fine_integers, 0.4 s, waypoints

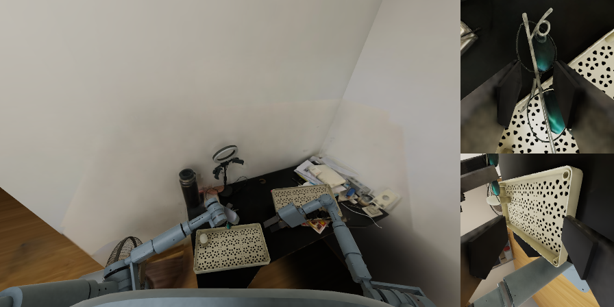R 441 -197 114, -10 79 -61, 7 -60 -80, 60. L 503 13 101, 37 -22 -90, -53 -85 -1, 33. Base. Camera 22 0 875, 82 1 -57, 0 -100 -1
44085,-19661,11373,-22174,-1346,689,5993,50252,1264,10071,28471,-8106,6391,3320,0,0,0

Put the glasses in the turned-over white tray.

44090,-19644,11380,-22166,-1364,701,5952,41145,1092,7150,28449,-8104,6420,2838,-2,-1,2
